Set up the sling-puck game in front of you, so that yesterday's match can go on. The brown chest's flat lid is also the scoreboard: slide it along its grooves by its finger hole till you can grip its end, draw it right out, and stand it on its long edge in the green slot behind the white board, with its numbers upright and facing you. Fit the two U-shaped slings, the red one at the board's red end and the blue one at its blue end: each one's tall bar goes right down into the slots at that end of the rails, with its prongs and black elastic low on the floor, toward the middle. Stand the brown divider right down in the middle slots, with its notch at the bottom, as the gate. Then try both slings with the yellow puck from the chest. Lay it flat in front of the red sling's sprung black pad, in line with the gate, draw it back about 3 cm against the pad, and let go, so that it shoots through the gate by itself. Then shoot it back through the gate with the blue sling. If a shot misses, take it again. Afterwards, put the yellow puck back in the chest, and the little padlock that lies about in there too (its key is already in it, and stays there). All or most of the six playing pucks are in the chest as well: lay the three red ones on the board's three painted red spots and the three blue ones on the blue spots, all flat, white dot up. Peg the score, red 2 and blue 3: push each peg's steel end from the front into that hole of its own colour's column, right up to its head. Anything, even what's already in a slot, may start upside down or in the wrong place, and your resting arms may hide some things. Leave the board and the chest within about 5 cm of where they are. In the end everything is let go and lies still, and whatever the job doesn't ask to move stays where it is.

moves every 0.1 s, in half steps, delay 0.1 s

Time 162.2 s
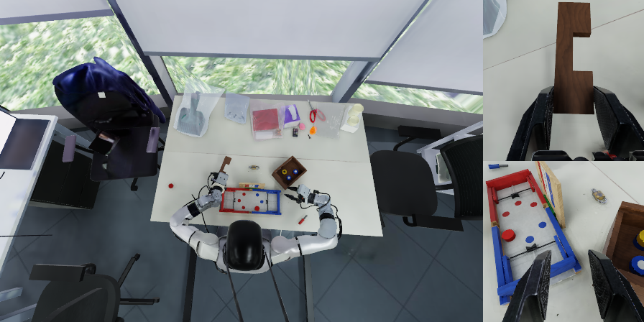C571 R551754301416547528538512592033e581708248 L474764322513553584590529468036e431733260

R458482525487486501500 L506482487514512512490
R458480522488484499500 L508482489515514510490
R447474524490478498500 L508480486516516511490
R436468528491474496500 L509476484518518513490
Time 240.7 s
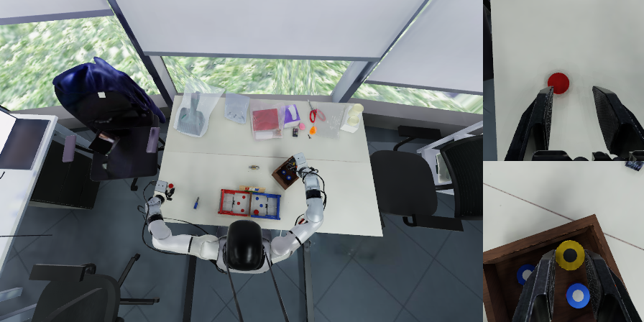C571 R568760337477576561593500536025e572712266 L405775306516575564597498478037e422714245

R503492502 L495500497
R503492502
R503492502
R503492502
R503492502
R503492502
R503492502
R503492502
R503492502
R503492502
R503492502
R503492502
R503492502
R503494502
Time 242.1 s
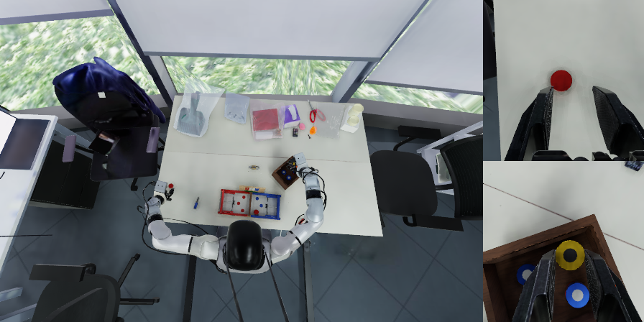C571 R568759337477575561594500535025e573712265 L404775306516575564598498478037e422714245

R502496501
hold
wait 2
R499516502
R500530503
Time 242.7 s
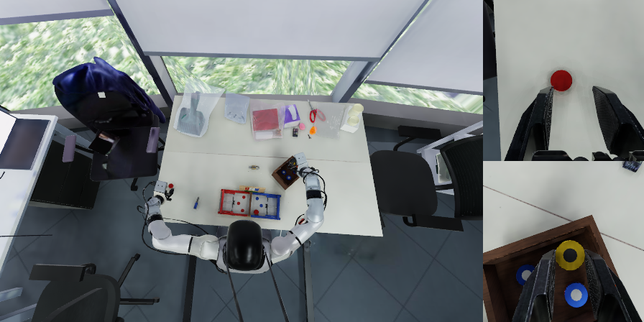C571 R568759337476575562594501535025e572713266 L404775306516575564598498478037e422714245

R500538503
R502530501
R503524500
R503524500
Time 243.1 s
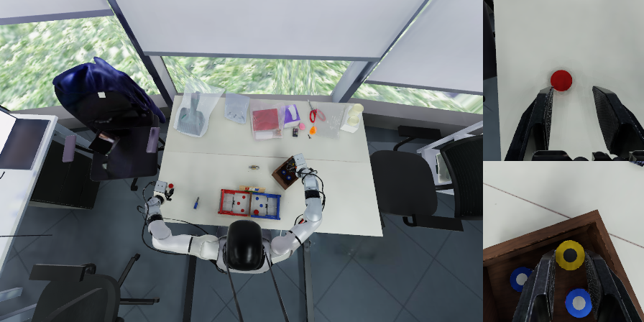C571 R568764338476575562594501535025e572715266 L404775306516575564598498478037e422714245

R501524498
R504520498
R504520498
R502522497
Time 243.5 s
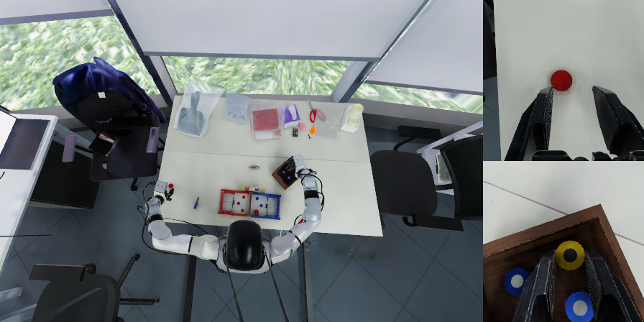C571 R568767338476574562594501535025e572717266 L404775306516575564598498478037e422714245

R502522497
R502518497
R504512498
R504508498
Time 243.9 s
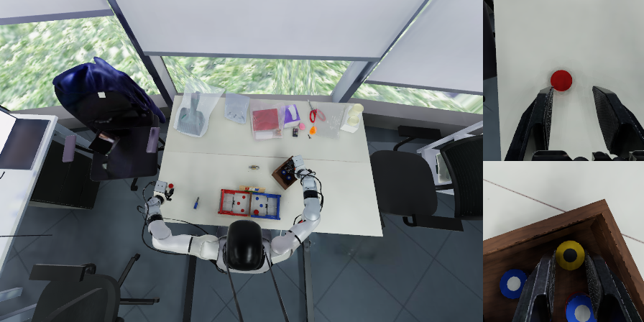C571 R568769338476574563594501535025e571718267 L404775306516575564598498478037e422714245

R502508497
R503510495
R501508496
R501508496497500500514
R501508496497500500509
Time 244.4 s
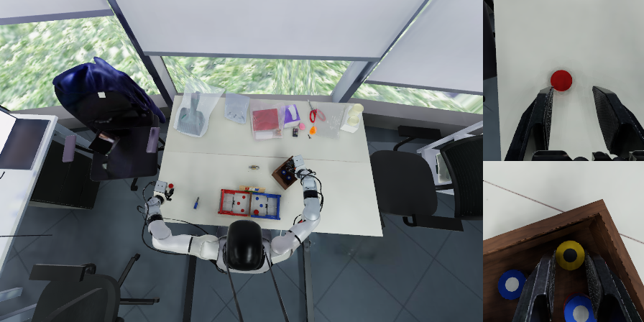C571 R568769338476574563594501535026e571718267 L404775306516575564598498478037e422714245

R501508496498500499507
R501508496
R501508496
R502506497
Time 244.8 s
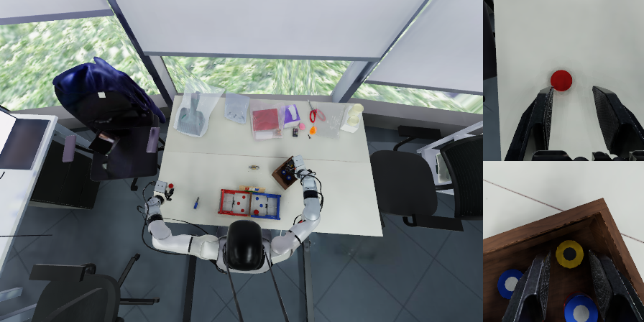C571 R568769338476574563594501535034e571718267 L404775306516575564598498478037e422714245

R502506497
R502506497
R503506495
R502506497
R502508497
R502508497
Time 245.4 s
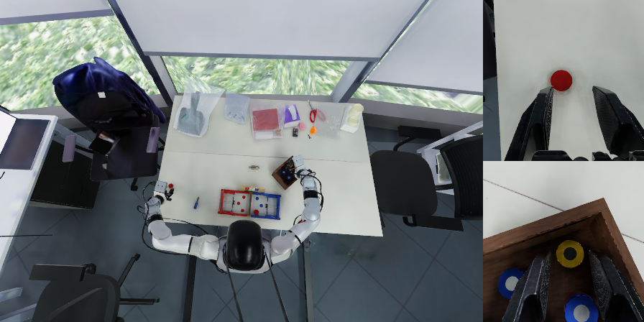C571 R569769338476574563594501535034e571718266 L404775306516575564598498478037e422714245

R502508497
R501506496
R501506496
R501508496
R502506497
R502506497
R502506497
R502506497
R501506498
R502506497
R501506496
R500506497
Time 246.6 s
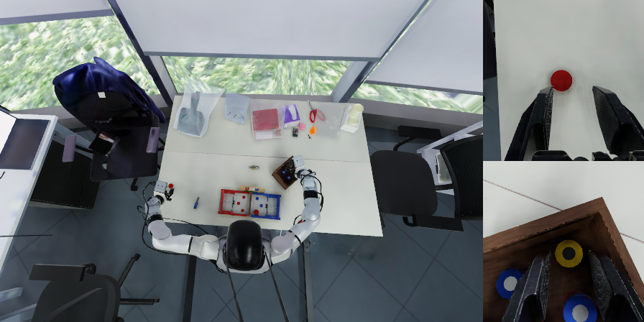C571 R569769338476574563594501534034e571718266 L404775306516575564598498478037e422714245

R500506497
R502506497
R500506497
R500506497
R500506497
R500506497
R500506497
R502488497
R502470497
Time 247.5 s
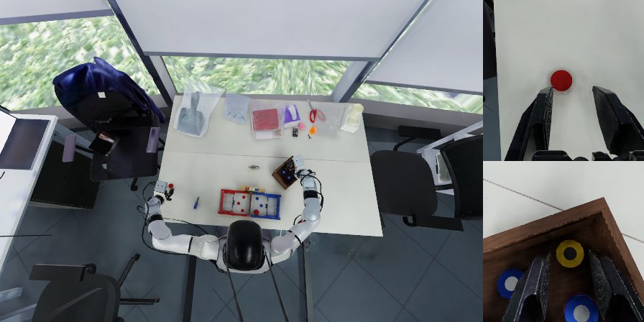C571 R569769338476574562594501534034e572717266 L404775306516575564598498478037e422714245

R502448494496498499500
R503434492496494499500
R516448470491482496500
R531470453487474491500
